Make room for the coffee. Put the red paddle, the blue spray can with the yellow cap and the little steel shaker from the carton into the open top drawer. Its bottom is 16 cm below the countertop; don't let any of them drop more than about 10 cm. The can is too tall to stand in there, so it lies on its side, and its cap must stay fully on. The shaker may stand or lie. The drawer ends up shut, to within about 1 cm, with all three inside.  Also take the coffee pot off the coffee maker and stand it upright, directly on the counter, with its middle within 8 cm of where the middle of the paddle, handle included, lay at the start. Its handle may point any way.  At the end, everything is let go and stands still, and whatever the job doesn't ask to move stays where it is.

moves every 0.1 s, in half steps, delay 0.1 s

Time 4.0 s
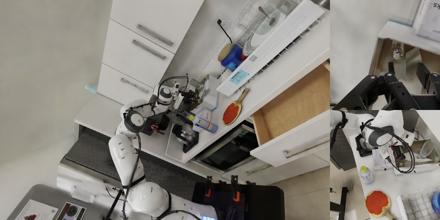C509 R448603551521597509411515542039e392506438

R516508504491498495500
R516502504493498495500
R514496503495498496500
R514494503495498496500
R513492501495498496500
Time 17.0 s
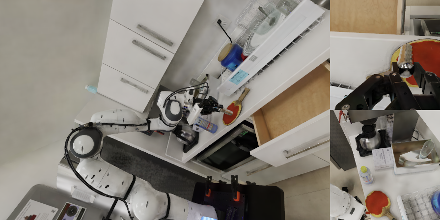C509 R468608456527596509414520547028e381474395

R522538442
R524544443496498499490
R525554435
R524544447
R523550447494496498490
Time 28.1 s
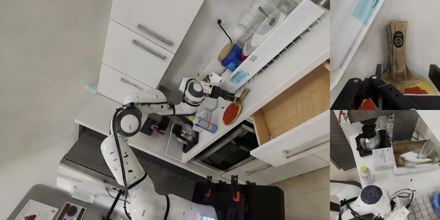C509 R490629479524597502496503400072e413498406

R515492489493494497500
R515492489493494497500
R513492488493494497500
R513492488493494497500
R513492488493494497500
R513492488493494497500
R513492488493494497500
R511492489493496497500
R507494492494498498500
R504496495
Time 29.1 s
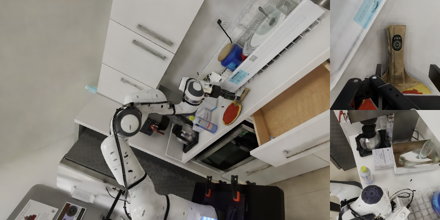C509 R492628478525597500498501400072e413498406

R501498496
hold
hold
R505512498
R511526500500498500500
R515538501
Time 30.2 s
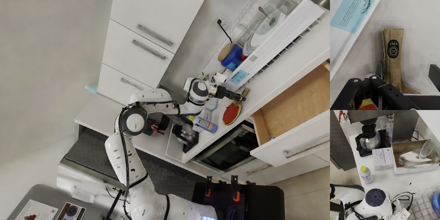C509 R494635476525597497499497400072e416502408

R500500500500500500500
R500500500
R497500503
R497500503
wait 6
R497500492
R496498483
R496498471
R495498457
R493498446
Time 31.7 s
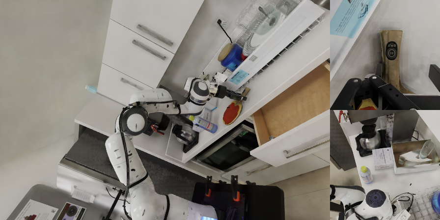C509 R495635475525597497499497400072e416502407

R490498436
R487498433
R483500432
R494490448505508508500
R503482465506516517500
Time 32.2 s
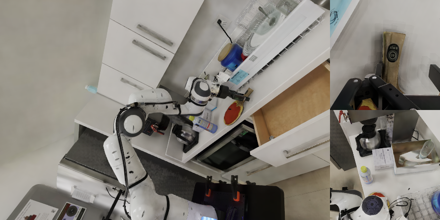C509 R496635467524597495497496400072e416501404

R509480482510524523485
R512478496510526525485
R515482506509524523488
R512494509508518518500
R513502511508516518500
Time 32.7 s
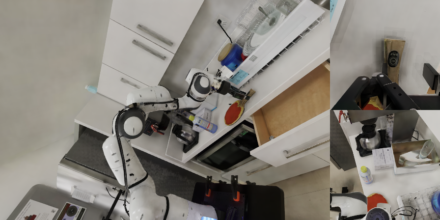C509 R498631465512599496484498401057e418502401

R513508511509518521500
R517506513510520523500
R517504511510518519500
R515504510508512514500
R510504508507508509500
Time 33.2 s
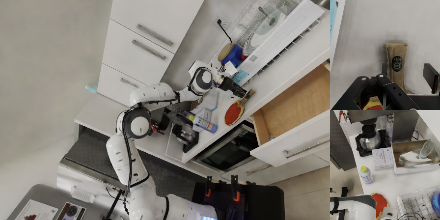C509 R500632466502600498474498403057e421505400

R504504506506504507500
R500502504505502504500
R499500502505502504500
hold
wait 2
R501506503505498504500
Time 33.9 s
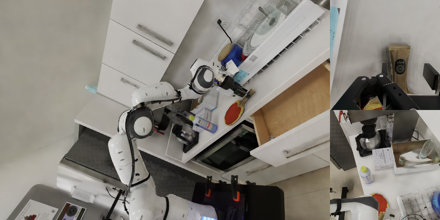C509 R501632467500600499473499404057e422507400

R502514505505494504500
R504522506505494504500
R502524505503496503500
R502522505
R502520505
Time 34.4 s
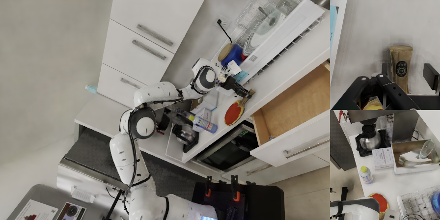C509 R501635467498600500475500403057e423509400

R502520505
R504518506
R505512504
R507508505
R507504505
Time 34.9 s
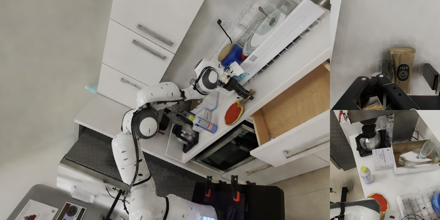C509 R500638467497600500475500403057e425511400

R507502505
R505502504
R505502504
R505502504
R505502504
R505502504
R505502504
R505502504
R503502503
R503502503
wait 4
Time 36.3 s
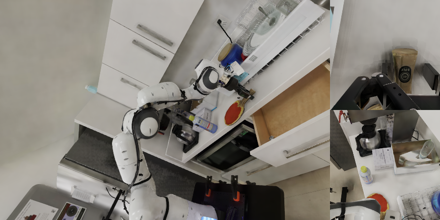C509 R501638467498600501475501403057e425511400

hold
hold
hold
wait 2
R501500496501498498460
R501500496501498498460
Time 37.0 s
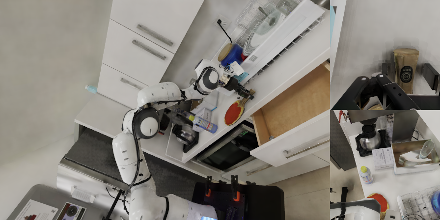C509 R501638468498600502476501403055e425511400

R499500497500498500460
R495504496500500500460
R494500493499500502464
R494500493499500502466
R494500493499500502466
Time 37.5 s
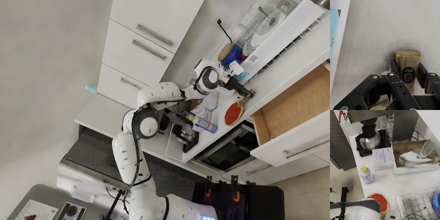C509 R502637468499600502476502403034e424511400

R494500493499500502466
R494500493
R494500493
R494500493
R494500493
R489478485
R485456477
R482434469
R480412469
R478420479
R477438487
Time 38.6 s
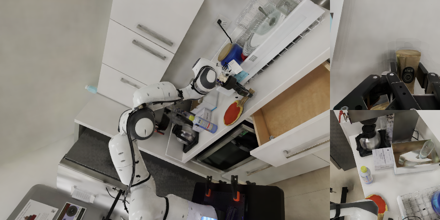C509 R502631464500600502476501403034e423507398

R476460495
R478476500
R482482502
R486482503
R490480505
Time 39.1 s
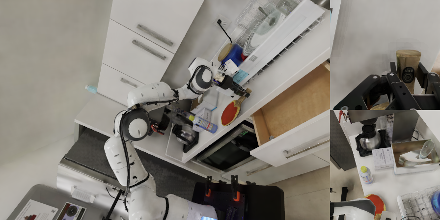C509 R500629463500600501476501403034e421503396

R492478503
R495482502
R496488500
R496492500
R494494500
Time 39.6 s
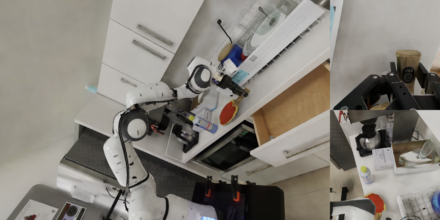C509 R499627463498600502476501403034e420503396

R496494500
R496494499
R498494499
R498494499
R497494501
R497494501
R497494501
R498494499
R498496499
R500498500
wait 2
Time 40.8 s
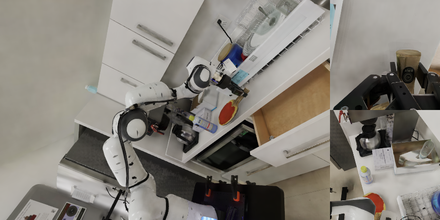C509 R499626463498600502476501403034e420502396

hold
R499496470496506500490
R498490439491514501490
R499486412487520501490
R500486421487520499490
R499484418485524499490
R495486417485526501490
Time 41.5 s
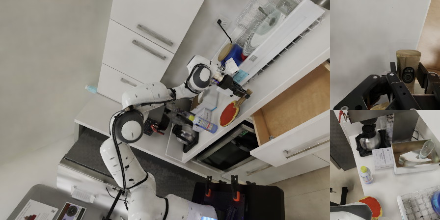C509 R499624451496600496469495405034e418499393

R494486410483528500490
R496488426487522499490
R498488422485524499490
R497488418485526499490
R499488408483530500490
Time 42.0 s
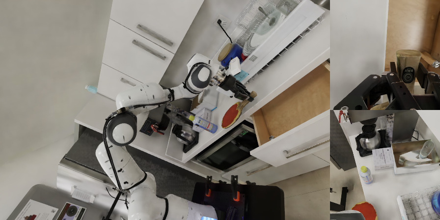C509 R498623437494599489457487411034e415495391

R501490425485524499490
R501492423484526498490
R503494420484528498490
R503496409480530497490
R505496425484524496490
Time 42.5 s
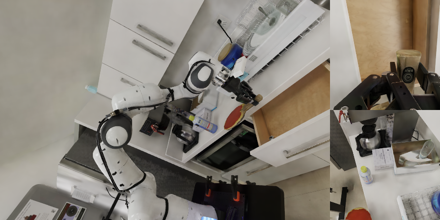C509 R498621421490598481444479420034e414493389

R508500422483526494490
R511502416479528492490
R512504408477530493490
R516514401474532490490
R521522399470536489490
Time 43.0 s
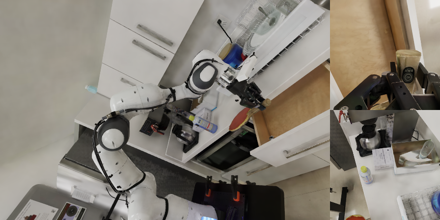C509 R498622406486596475431472433034e413493387

R522524419475530488490
R528544433473534486490
R534562444473538481490
R537580465474544477490
R545590483478546474490
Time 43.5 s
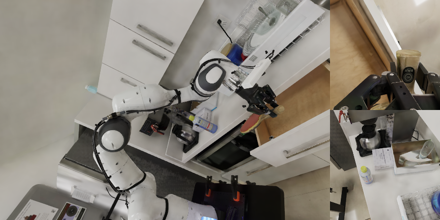C509 R497627392483593466416469456034e416495387

R548594514485546471490
R548592536492548471490
R544586558499546470490
R539582573504546472490
R534564562505536476490
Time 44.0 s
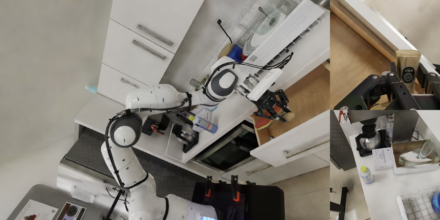C509 R498641398484594468404478484034e421502390

R528562566509536478490
R525564569511538476490
R525556559510530478490
R513564561513532477490
R505572564516536476490
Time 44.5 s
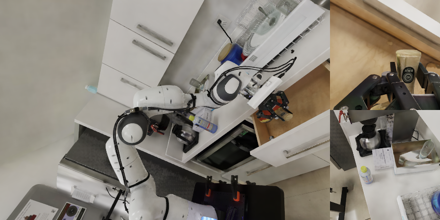C509 R499650408487597478401488503034e424507392

R503562553512530479490
R492568555516532480490
R485572556519536479490
R490560548515530482490
R485562546517530483490
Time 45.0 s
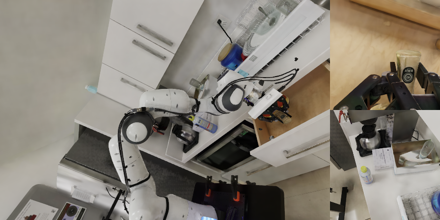C509 R495660417493599490403496523034e425510393

R485560544519528484490
R485558544519528484490
R490546532514520486490
R496544526511516489490
R502540522509512488490
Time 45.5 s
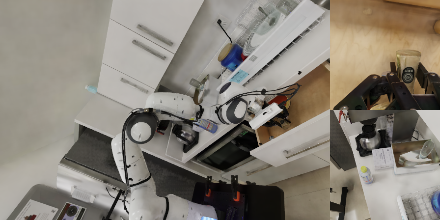C509 R491668422498600499406498535034e427512394

R507540522508512490490
R505538521508510490490
R506538519507508492490
R508530518505506491490
R509530516505506491490
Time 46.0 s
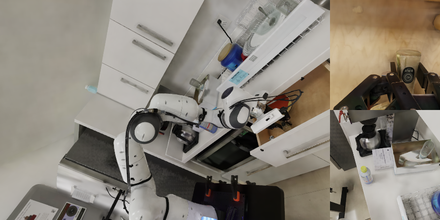C509 R490672423499600502408499539034e428515394

R509528516505506491490
R509530516505506493490
R509526516505506493490
R510524514505504493490
R511520515503504493514
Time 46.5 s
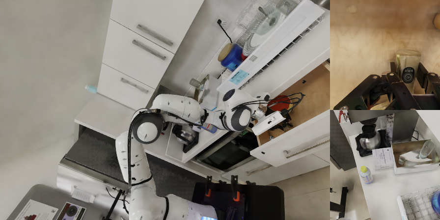C509 R489674424500600503409499541034e429517394

R511518515503504493512
R514516514503504493512
R512516513503502493507
R510516512502502494500
R508516512502502494500
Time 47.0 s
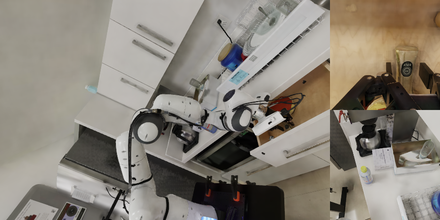C509 R490674424501600503409500542046e429517394

R508516512
R508516512
R508516512
R508516512
R506516511
R505516508
R504512506
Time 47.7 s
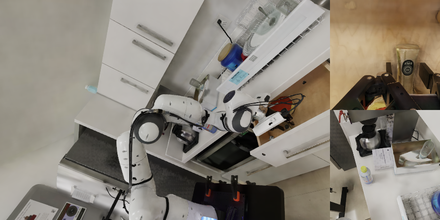C509 R490676425503600505410500543046e429518394

R507506503
R509502499
R509500499
R509500499
R509500499
R509500499
R509500499
R507500498
R507500498
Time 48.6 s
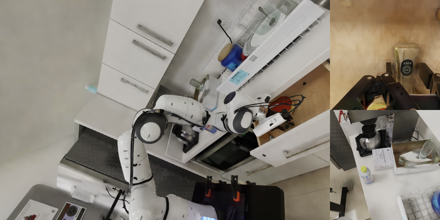C509 R490676426503600505410501543046e430519395

R503500497
R504502495
R502502494
R502502494
R502500494
R502500494
R502500494
R502500494
R502500494
R501452496497500501508
R499404497497502503508
R492360503496514511540
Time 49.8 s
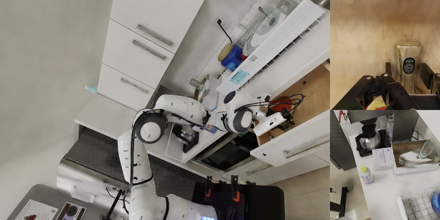C509 R492674426505600505410502543054e428516395

R476330506495526519533
R464360504497524520531
R453376506499530525521
R445394505499536530512
R441402508500544534500
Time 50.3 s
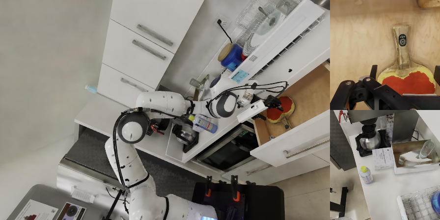C509 R493652429496600502418496557087e421503394

R446400512500548534500
R452396518499548536500
R457394524499548536500
R454396532499548536500
R452398537499550536500
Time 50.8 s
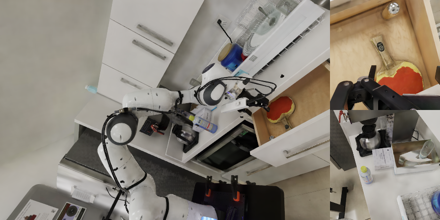C509 R487636431479598502440485579087e416496393

R444400545498548538500
R441400553500548539500
R436400561500546539500
R432402566500546539500
R425404572500544540500
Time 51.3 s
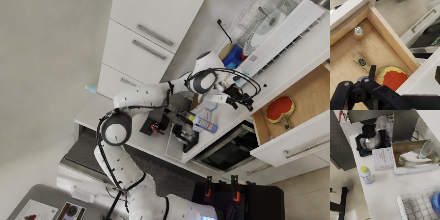C509 R479621439461592509471479593087e413493394

R421404579500544540500
R414406585499544542500
R410406590499544542500
R413414587500540540500
R419420583500536539500
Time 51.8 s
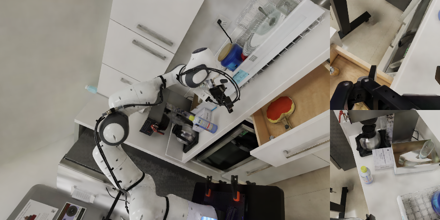C509 R467608453446582519503479598087e410491395

R431432568502530533500
R434436567501530532500
R432438571500530534500
R439442565501526532500
R437448570500528534500
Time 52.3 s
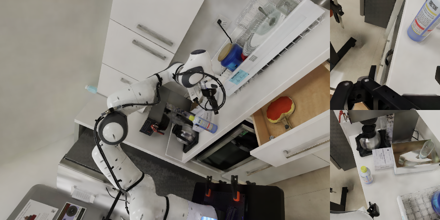C509 R457600465437572529526484595087e409490396

R437452576499530536500
R445460565499524532500
R441472570498524533500
R440482573497526535500
R443486570498524533500
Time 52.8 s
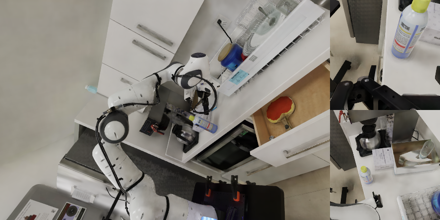C509 R450596477432563537543494590087e409491398

R443496560501518526500
R447502548504512519500
R450504541504510512500
R457504535503508508500
R462502533504508506500
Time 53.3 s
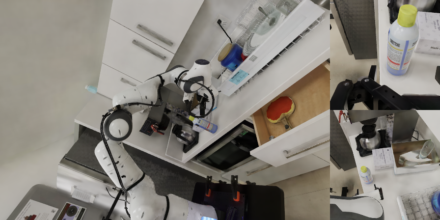C509 R442599485428556540549500587087e410492401

R468500528504506506500
R471498525504506506500
R474496524504506506500
R476496525505508504500
R476498525505508504500
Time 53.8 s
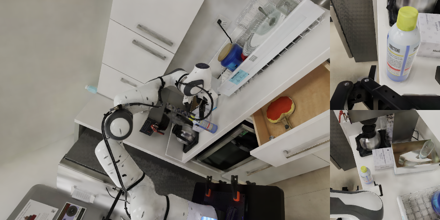C509 R439601487428556541550502586087e409493402

R477496521505506504500
R480492518505506504500
R485490516505504504500
R488488515506504502500
R489488513506504502500
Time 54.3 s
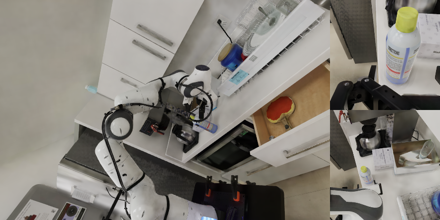C509 R438601488428555541551502586087e409493402

R489488513506504502500
R489488513506504502500
R489488513506504502500
R489490511506504502500
R492492505
R494494500
R497494497
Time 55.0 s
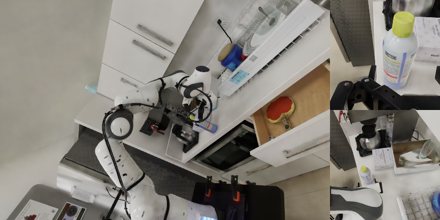C509 R436601491428554543552502585087e409492402

R498494495
R498492495
R500492496
R500492496
R500492496
R500492496
R500492496
R500492496
R498494495
R498496495
R499498497
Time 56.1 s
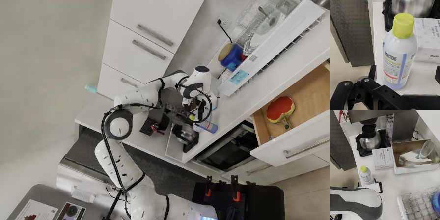C509 R436600490428553544553501585087e409492402

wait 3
R500502500e502502501
R501506503499500502500e506506502
R500506504e505506504
R500506504e505506504
R500506504
R500506504
R500506504
R500506504
R502506505
R502506505
R502504505
R502502505
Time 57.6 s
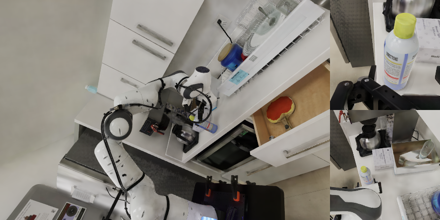C509 R436601490428553544553501585087e409492402

R505502504
R505500504
R505500504
R505500504
R505500504
R485512516
R465522525
R451530533501500498500
R445536532
R446536529
R450534524
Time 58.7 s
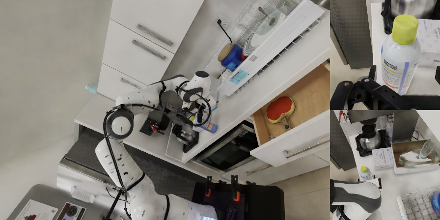C509 R429605496428553544553501585087e408493405

R459530518
R462528515
R472522511
R477516509
R486510503
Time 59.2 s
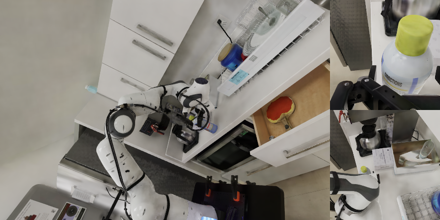C509 R423610499428553544553502585087e408493407

R491506501
R496504500503500499460
R496504500503500499460
R496504499503500499460
R496504499503498499460
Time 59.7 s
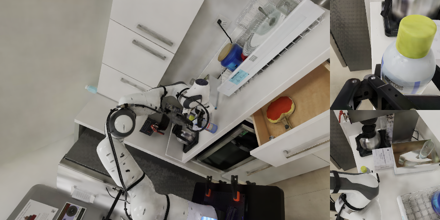C509 R422610500428553545553502585066e408493407

R496504499503498499460
R496504499503498499460
R496504499503498499460
R496504499
R496504499
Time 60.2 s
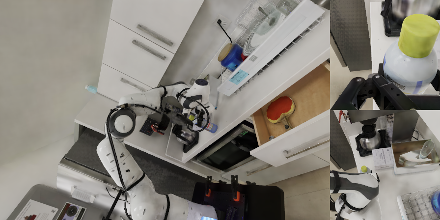C509 R422610500428553545553501585066e408493407

R496504499
R496504499
R496480494
R493458491
R492436486
R491414484
R493416485
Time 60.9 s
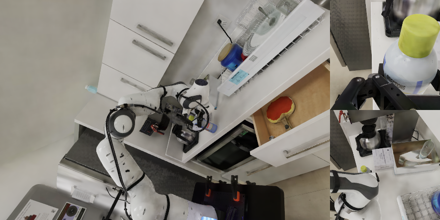C509 R422609499428553545552499585066e407492407

R492426486
R490442486
R490454486498502506490
R492460488497502507490
R494460489497502507490
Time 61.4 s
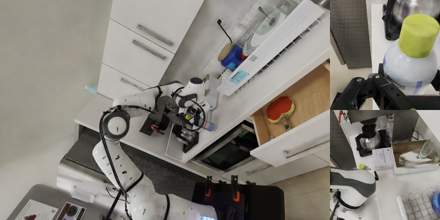C509 R421604499429555545552498585066e404489405

R495460492498502506490
R497458492498502506490
R497458492498502506490
R497458492498502506490
R497458492498502506490
R497458492498502506490
R497462492498502506490
R497472492
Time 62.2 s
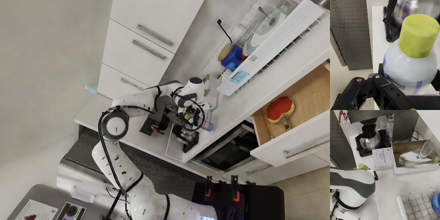C509 R421601498428554545552499585066e403488405

R495486496
R494496498
R496500500
hold
hold
